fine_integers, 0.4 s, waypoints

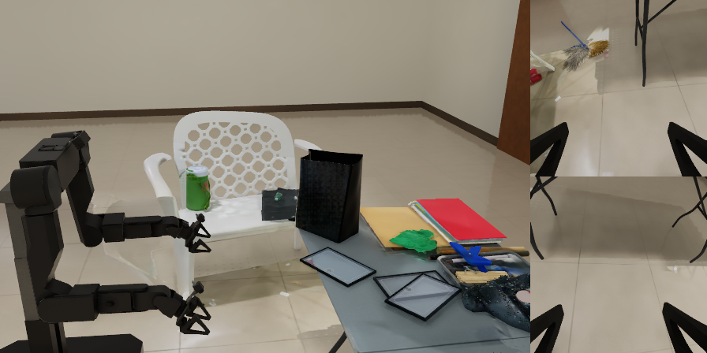R 600 -285 -53, 82 -12 -56, -3 -99 17, 99. L 602 269 -48, 84 9 -54, 1 -99 -14, 99. Base. Camera 647 -1696 958, 9 93 -34, 100 -10 0
59974,-28465,-5253,26377,801,13780,9891,60230,26863,-4846,-26468,910,-14281,9928,0,0,0

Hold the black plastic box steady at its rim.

60108,-28384,-4692,25918,1291,14098,9891,59654,26664,-4677,-26913,1168,-13535,4407,0,0,0
